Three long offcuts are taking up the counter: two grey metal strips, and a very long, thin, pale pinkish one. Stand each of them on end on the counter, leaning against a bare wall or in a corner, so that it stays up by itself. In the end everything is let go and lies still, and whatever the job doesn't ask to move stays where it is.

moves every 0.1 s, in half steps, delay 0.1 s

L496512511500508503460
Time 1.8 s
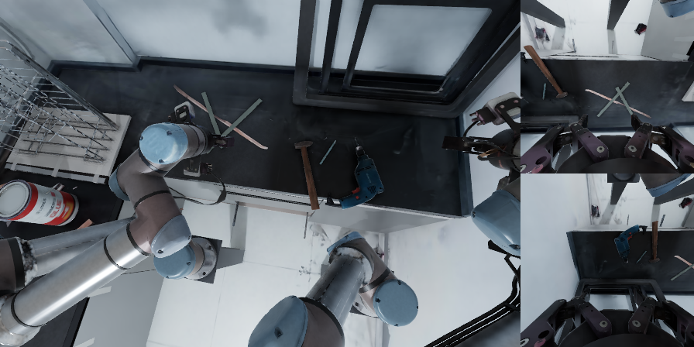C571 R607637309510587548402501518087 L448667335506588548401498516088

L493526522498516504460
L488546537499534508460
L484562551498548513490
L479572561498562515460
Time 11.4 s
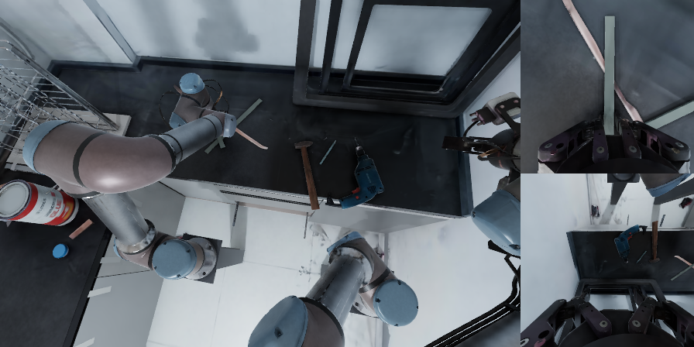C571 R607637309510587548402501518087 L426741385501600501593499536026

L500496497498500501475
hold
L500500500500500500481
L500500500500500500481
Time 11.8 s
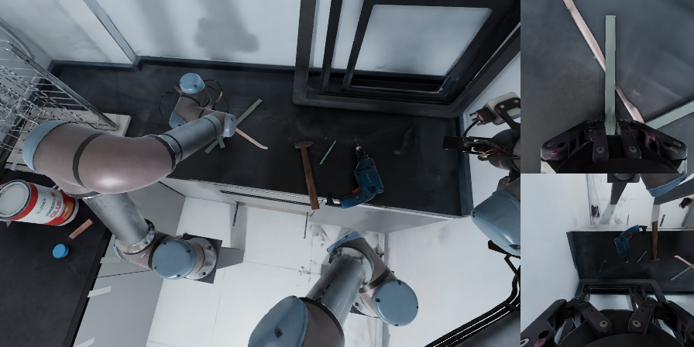C571 R607637309510587548402501518087 L426741385500600500593500536020

L500500500500500500481
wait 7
L503480503
L508460506500498497490
L513438518501484486490
L516418531503472476490
L518406545504456462490
L519400558505446454490
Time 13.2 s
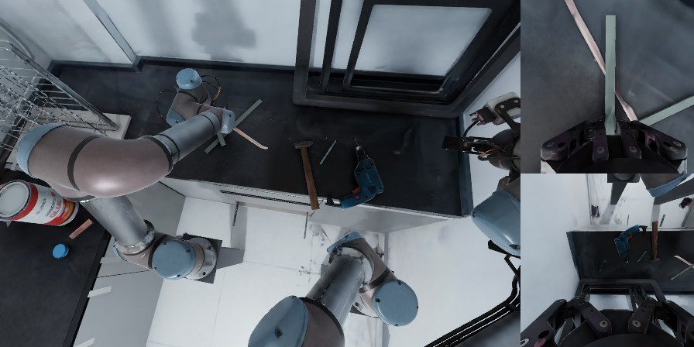C571 R607637309510587548402501518087 L427735386505600500591496540020

L519396568505438448490
L519396574507434444490
L519398579505432442490
L519400582507432441490
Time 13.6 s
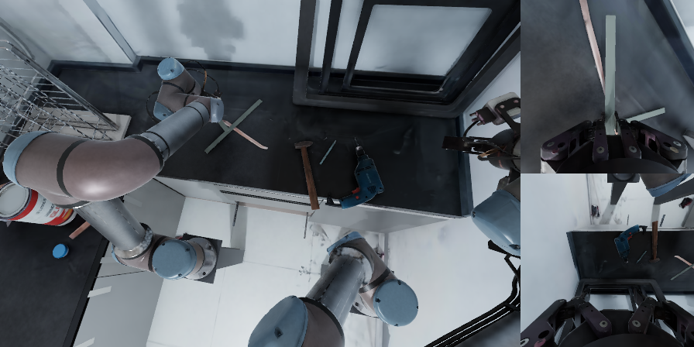C571 R607637309510587548402501518087 L430724394524597506576478561020

L517404583507432441490
L516408585504432441490
L514412586504432441490
L514414586504432441490
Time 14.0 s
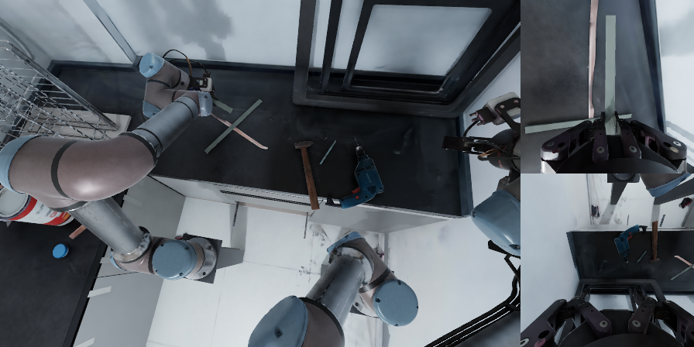C571 R607637309510587548402501518087 L432713403544588518548460578020

L514418589504432441490
L514420589505432442490
L514422589505432442490
L514424589507432441490
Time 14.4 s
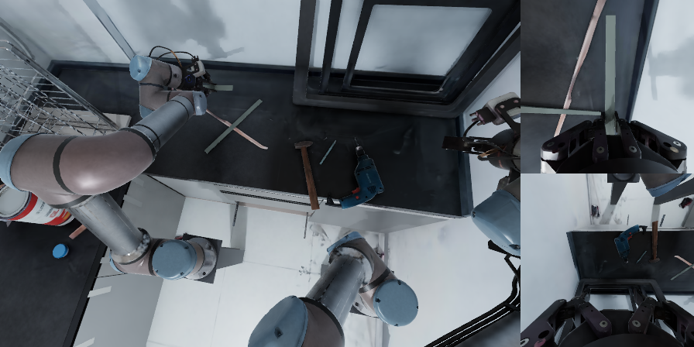C571 R607637309510587548402501518087 L434704414556575534513451586020

L511426589507432441490
L511428589506432439490
L511432589506432439490
L511434589506432439490
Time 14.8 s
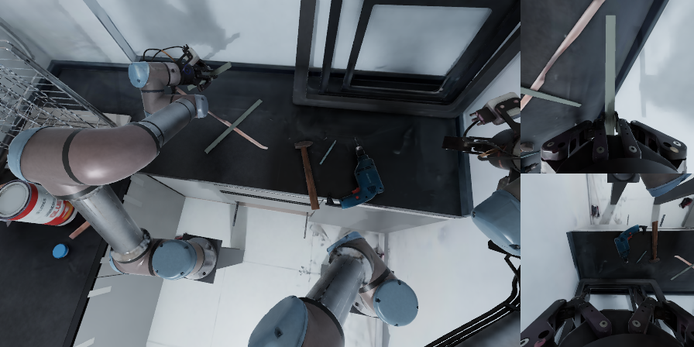C571 R607637309510587548402501518087 L435695425560560553476450583020

L514438589507432441490
L512442590507432441490
L514446592507432441490
L514448592507432441490
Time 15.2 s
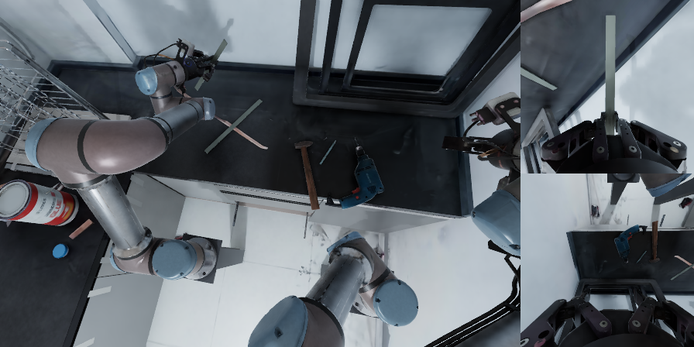C571 R607637309510587548402501518087 L436688436555545571443458571020

L514454592507430441490
L514460592507430441490
L512468587507434444490
L513476582506438447490
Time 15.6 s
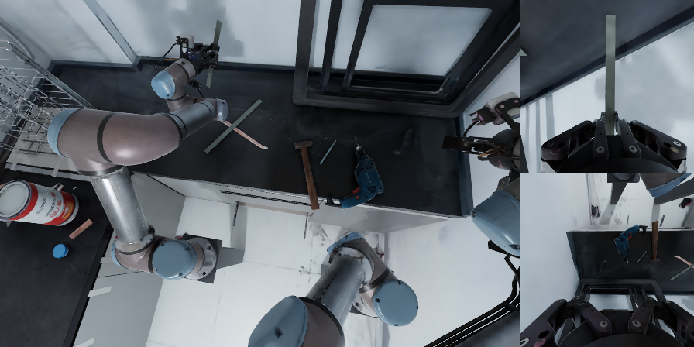C571 R607637309510587548402501518087 L438683447541531586417474549020

L512488572506446452490
L511496565506452458490
L512506556505462466490
L512514548505470475490
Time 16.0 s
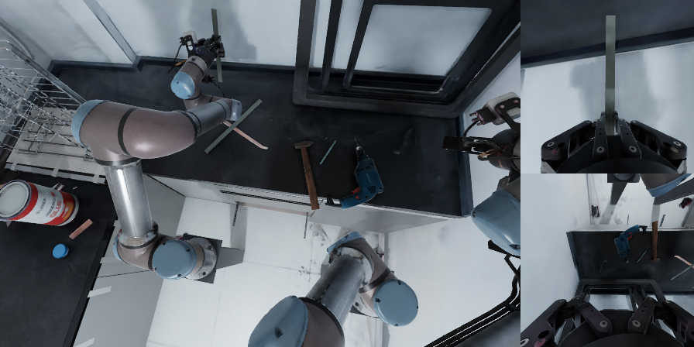C571 R607637309510587548402501518087 L439681456524523594404491527020

L512518538504482483490
L509520529502488490490
L509514519500494494490
L505508512
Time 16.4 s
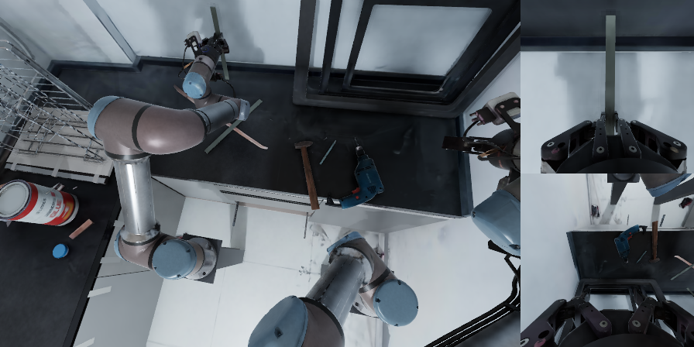C571 R607637309510587548402501518087 L440684461517520597402499518020

L504504507
L503500503
hold
hold
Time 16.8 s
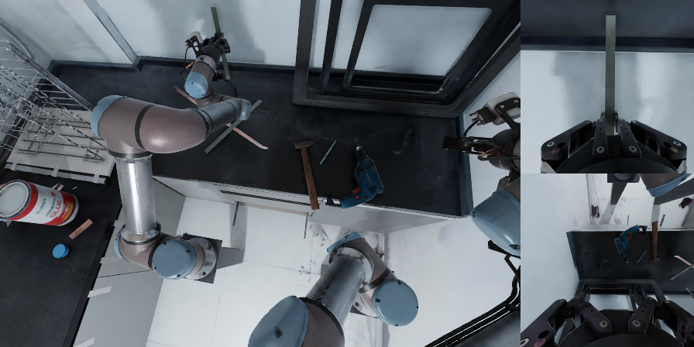C571 R607637309510587548402501518087 L440684462516520597401500517020

hold
L503500503
L503500503
L502500506
L502504506
L502504509
L502504509
L501504507
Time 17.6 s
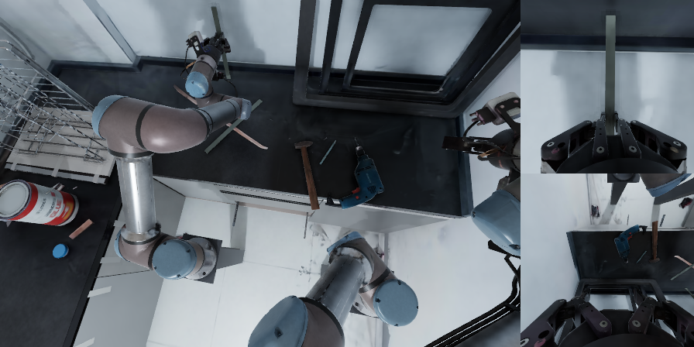C571 R607637309510587548402501518087 L441685463516520597401500517020

L501504507
L501504504
L501506504
L501506504
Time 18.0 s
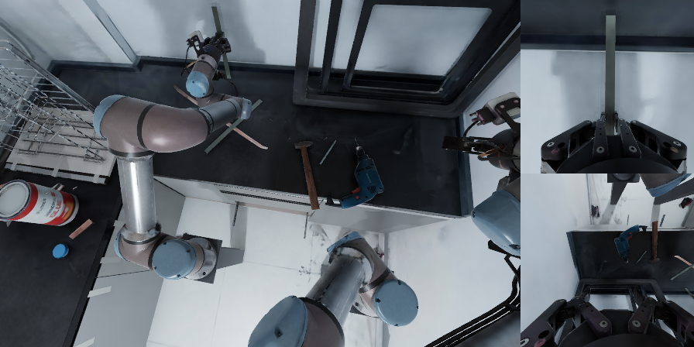C571 R607637309510587548402501518087 L441685464516520597401500517020

L501508504
L501506504
L500506503
L500506503
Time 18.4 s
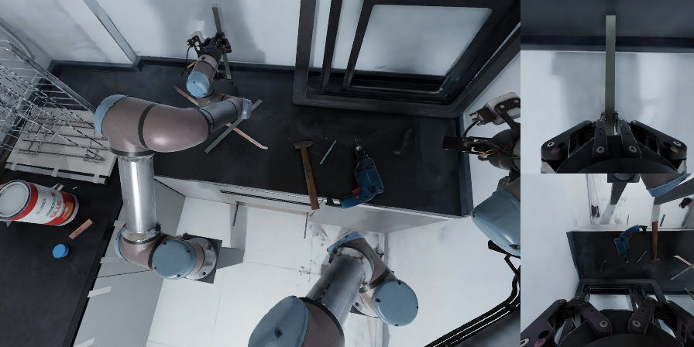C571 R607637309510587548402501518087 L441686464516520597401500517020

L498506501
L498504501
L498506501
L498506501
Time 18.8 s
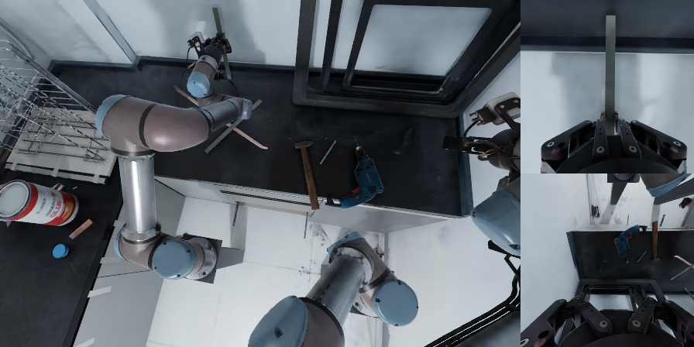C571 R607637309510587548402501518087 L441687464516520597401500517020

L498504501
L498506501
L500506500
L500504500
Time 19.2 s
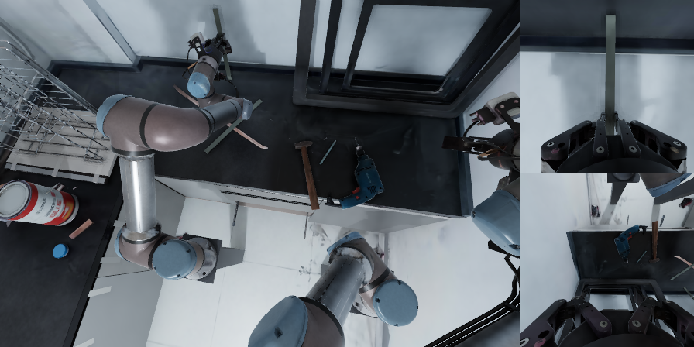C571 R607637309510587548402501518087 L441688464516520597401500517020

L499506498
L499506498
L499506498
L500506500
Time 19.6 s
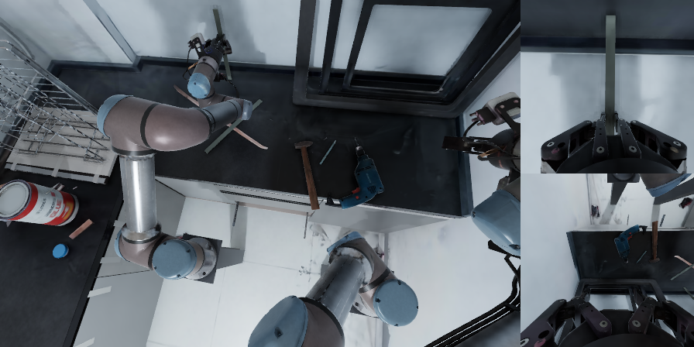C571 R607637309510587548402501518087 L441688464516520597401500517020

L498508501
L498508501
L500500500
hold
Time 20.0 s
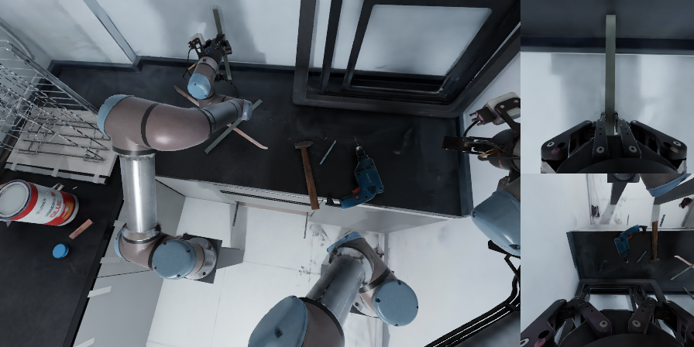C571 R607637309510587548402501518087 L441688464516519597401500517020

L500498500
L500496500
L500494500
L498492501
L498490501
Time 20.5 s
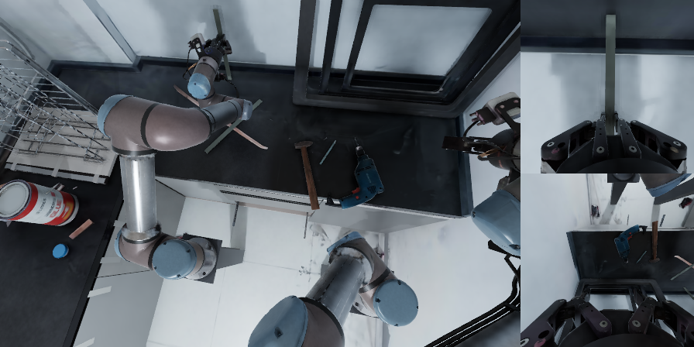C571 R607637309510587548402501518087 L441688464516520597401500517020

L498490501
L500490500
L500490500
L500492500
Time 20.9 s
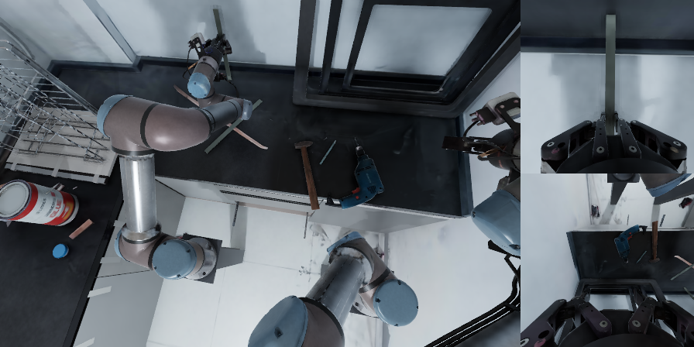C571 R607637309510587548402501518087 L441688464516520597401500517020

L500492500
L500492500
L500492500502500499525
L500492500502500499525
L499492498502500499525
L499492498502500499525
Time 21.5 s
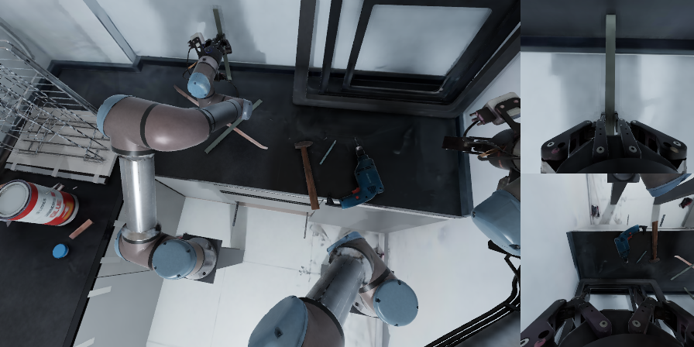C571 R607637309510587548402501518087 L441688464516520597401500517022

L496496480500500500520
L496498461
L496510429485506508500
L500520402473512515500
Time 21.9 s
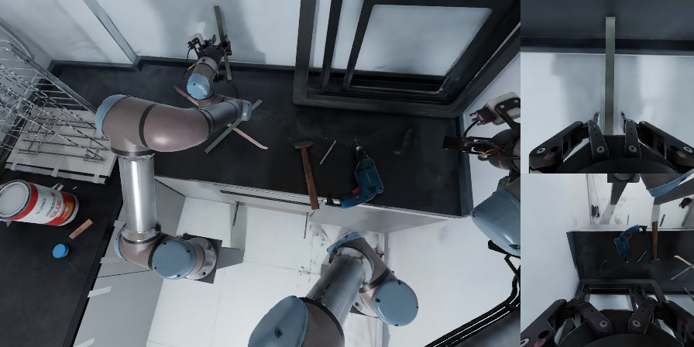C571 R607637309510587548402501518087 L441688462516520597401500517045

L507534380456518523500
L512548365446524529500
L517558361437528531488
L520564358434530534488
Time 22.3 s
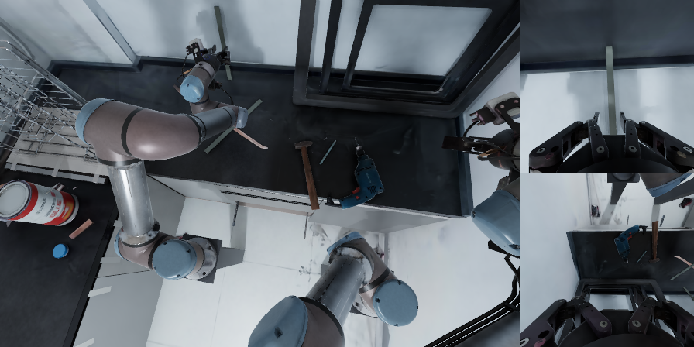C571 R607637309510587548402501518087 L441691450520536591403495523045

L522570361430530535488
L524574363430530535490
L523576366428530536500
L523578368428530536500
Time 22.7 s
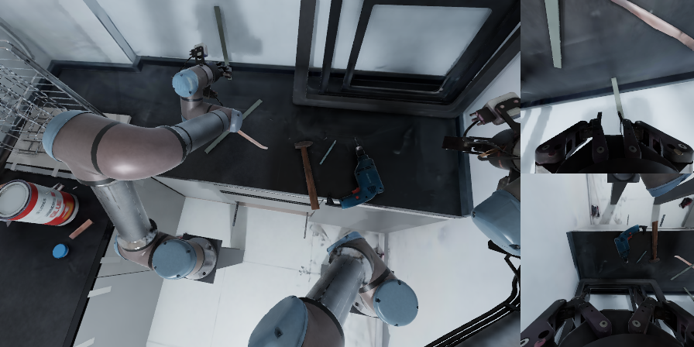C571 R607637309510587548402501518087 L444700434523563574408490537033

L524582370428530536500
L524584373428528536500
L526586374428528536500
L525588377430528535500
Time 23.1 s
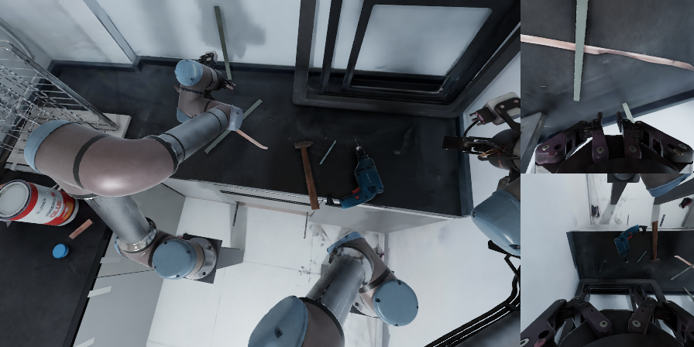C571 R607637309510587548402501518087 L447710418519585549414490551033

L523590384432528535500
L522590391435526532500
L519590404443524529500
L516590415449520526500
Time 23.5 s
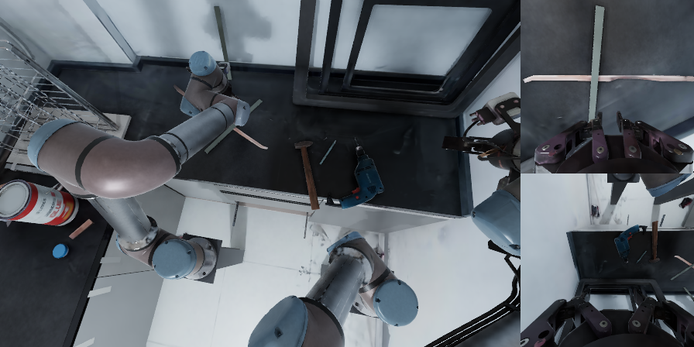C571 R607637309510587548402501518087 L449721404509597521422494562033

L512580431463514519500
L508570445475510514500
L504556462485506508500
L502544475491504505500
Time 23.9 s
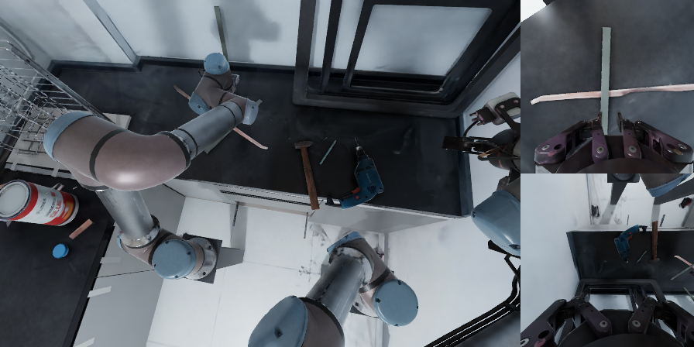C571 R607637309510587548402501518087 L451731395502600503427499568033

L501532483
L501520492
L500512494
L500506497
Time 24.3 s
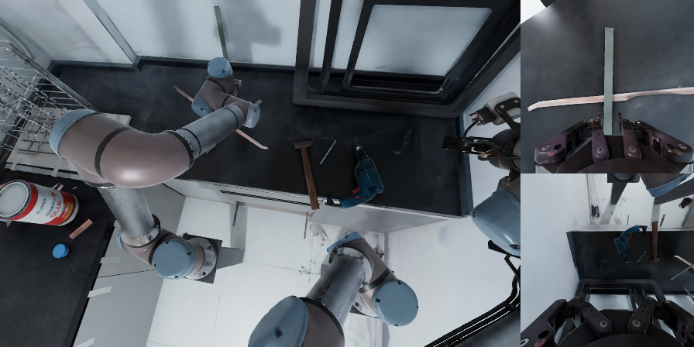C571 R607637309510587548402501518087 L451735393500600501427500569033

L500504497
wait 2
L502506499
L504512499500502500500
L504518499
L504524499500504500500
L504526499
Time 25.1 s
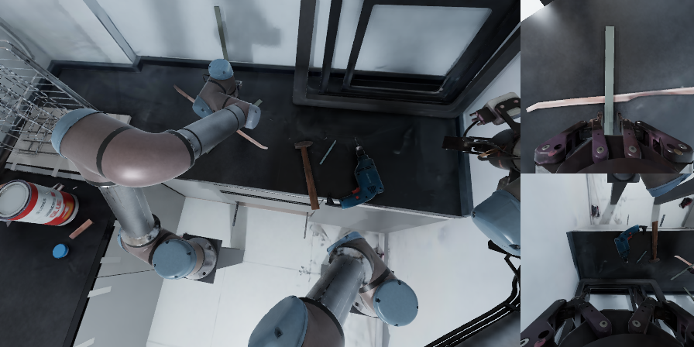C571 R607637309510587548402501518087 L452736393500600500428500569033

L502528499
L502524499
L502522499
L502516499
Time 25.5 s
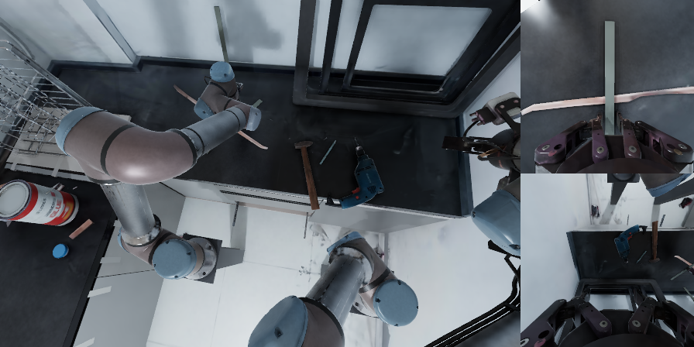C571 R607637309510587548402501518087 L452739393500600500429500570033

L500510500
L500506500
hold
hold
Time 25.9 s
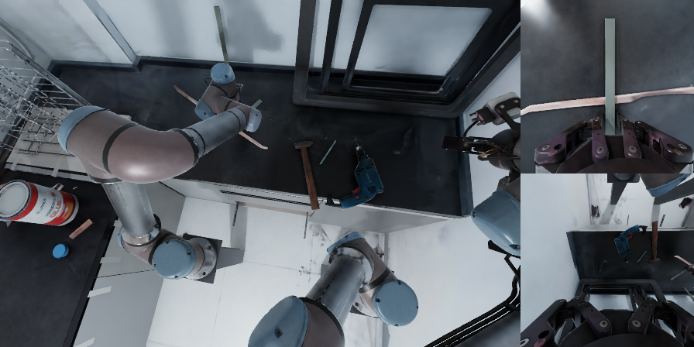C571 R607637309510587548402501518087 L452741393500600500429500570033

L500502500500500500468
L500502500500500500468
L500502500500500500468
hold
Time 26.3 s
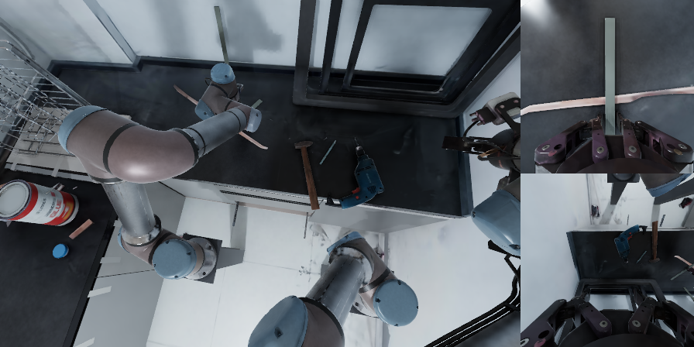C571 R607637309510587548402501518087 L452741393500600500429500570027

L500500500500500500480
L500500500498500501481
L500500500498500501481
L503480503500500500481
L507462508
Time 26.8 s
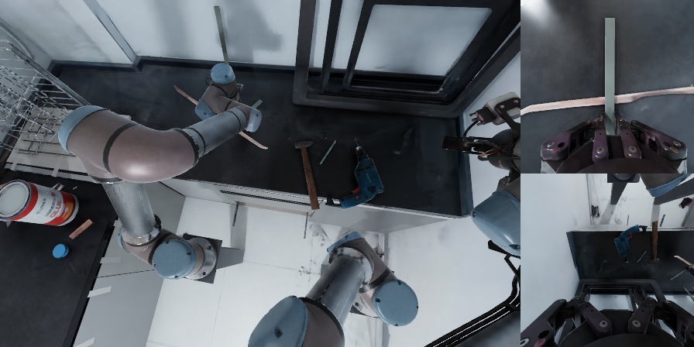C571 R607637309510587548402501518087 L452741393500600500429500570020

L515424524512494492490
L527390540524488485490
L537364563538480477490
L547346581552474471490
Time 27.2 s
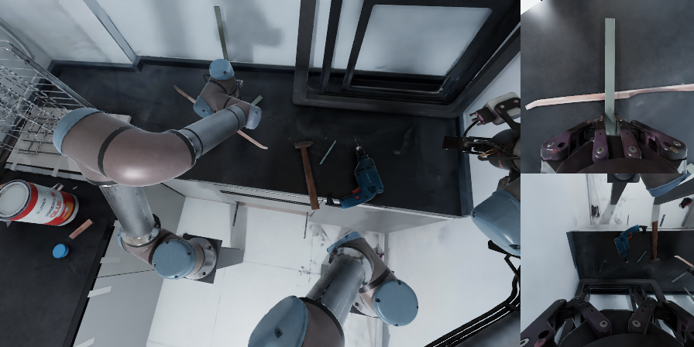C571 R607637309510587548402501518087 L453734395502600504427499569020

L550342594562470467490
L554344604568468465490
L553350610569468464490
L553358613572468464490
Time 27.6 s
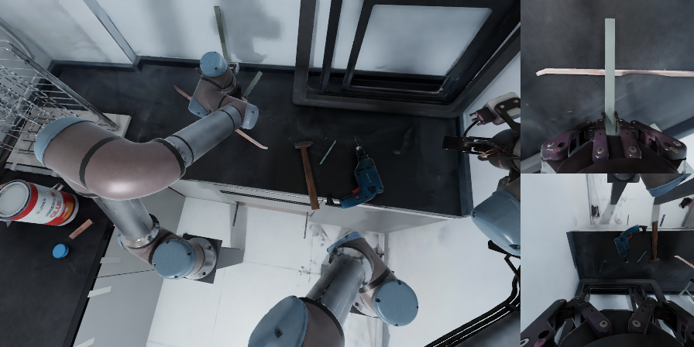C571 R607637309510587548402501518087 L459717406512595528419493559020

L555368614572468464490
L553376616572468464490
L552386617572470464490
L552398617572470464490
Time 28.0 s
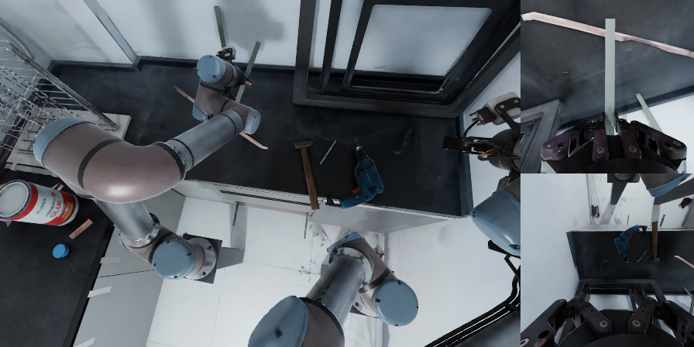C571 R607637309510587548402501518087 L466701420520580557411490545020

L550410618573472465490
L553418621575472464490
L550436618570474465490
L546452614567474468490
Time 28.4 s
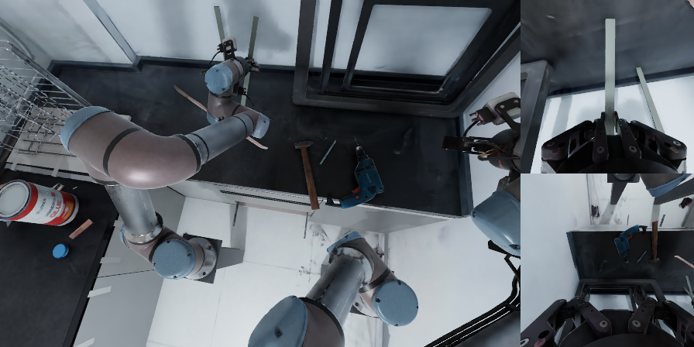C571 R607637309510587548402501518087 L472690435521556580405492531020

L541474605560478471490
L536490596554480474490
L527506577540486481490
L521516561528490486490
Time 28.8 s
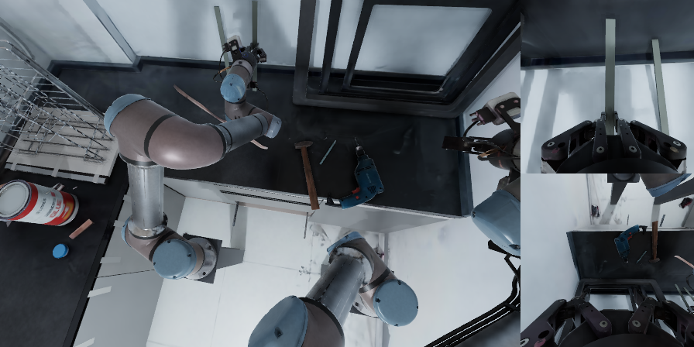C571 R607637309510587548402501518087 L477686448518531593402497520020

L515518545516494491490
L512518532510498494490
L508514525505498496490
L507510518
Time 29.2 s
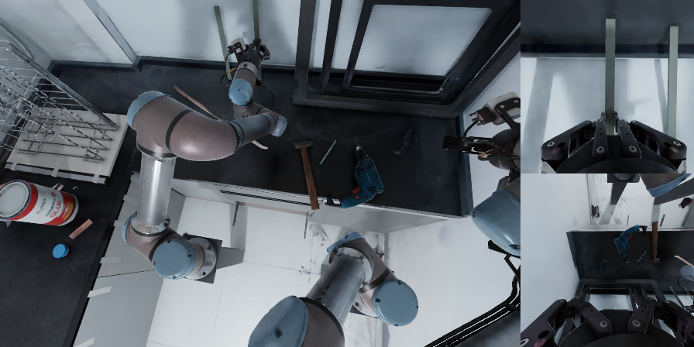C571 R607637309510587548402501518087 L479688454517521596401499517020

L503506513
L501504510
L501502507
L500502506
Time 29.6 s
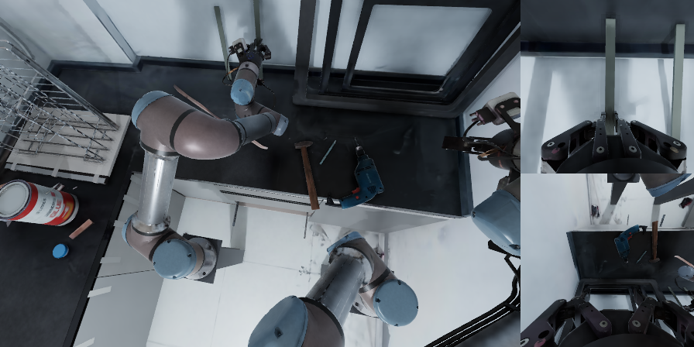C571 R607637309510587548402501518087 L480689455516521596401500517020

hold
hold
hold
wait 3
L497498500503500500525
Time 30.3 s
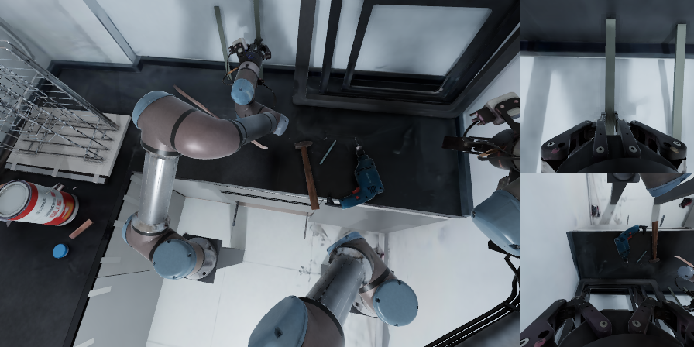C571 R607637309510587548402501518087 L480690456516521596401500517020

L499498498503500500525
L499498498503500500525
L500498497500500500525
L493502480500500500520
